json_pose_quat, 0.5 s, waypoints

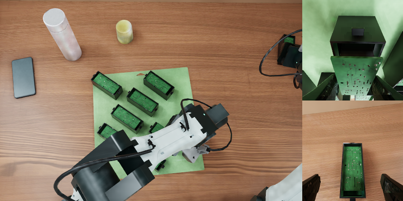R 504 -438 93, 78 -18 -59, -23 -97 0, 75. L 229 -4 61, 21 29 -93, -79 61 1, 34. Camera 45 49 863, 35 -1 -94, -2 -100 1
{"right": {"position": [0.504, -0.438, 0.093], "rotation": [0.051, 0.887, -0.103, 0.448], "gripper": 0.075}, "left": {"position": [0.229, -0.004, 0.061], "rotation": [0.159, -0.435, 0.882, 0.085], "gripper": 0.034}}

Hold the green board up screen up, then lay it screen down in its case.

{"right": {"position": [0.504, -0.439, 0.069], "rotation": [0.052, 0.886, -0.102, 0.450], "gripper": 0.076}, "left": {"position": [0.229, -0.003, 0.062], "rotation": [0.159, -0.439, 0.880, 0.086], "gripper": 0.048}}
